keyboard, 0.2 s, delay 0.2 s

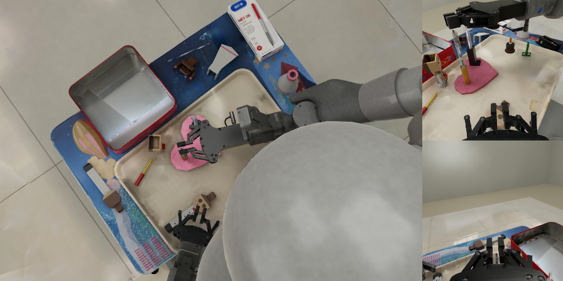R -56 1079 158, -97 -1 -24, -24 1 97, 8. L -24 1168 25, 24 34 91, 97 0 -26, 9. Camera 1241, 0 99 16, 100 0 0

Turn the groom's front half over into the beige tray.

R> d5 r6 w1 L> x1
